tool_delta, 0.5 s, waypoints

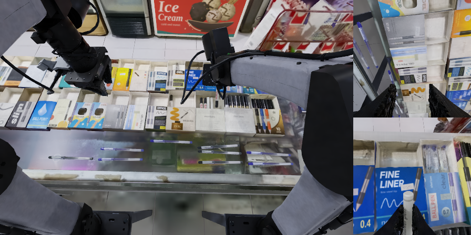R 149 484 405, 19 79 58, 98 -14 -14, 11. L -190 379 283, 13 99 1, 16 -3 99, 39. Camera 558, 0 89 45, 100 0 0

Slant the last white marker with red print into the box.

R460502498501481498489 L500500501500500500501
